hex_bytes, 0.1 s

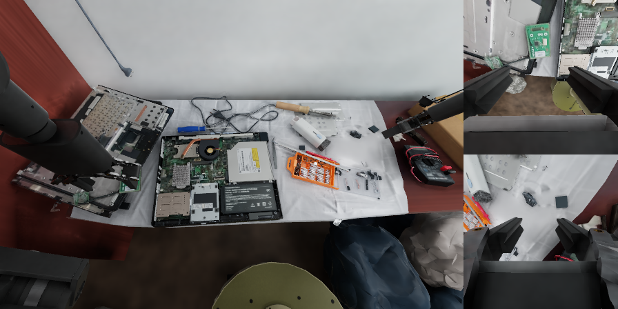R 497 484 350, -35 93 11, 86 27 43, 53. L -248 424 150, -1 100 -1, 100 1 6, 78. Camera 555, 2 88 48, 100 -2 0

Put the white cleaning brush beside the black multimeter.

8F56648E779B7D07964C8800800800800800800000
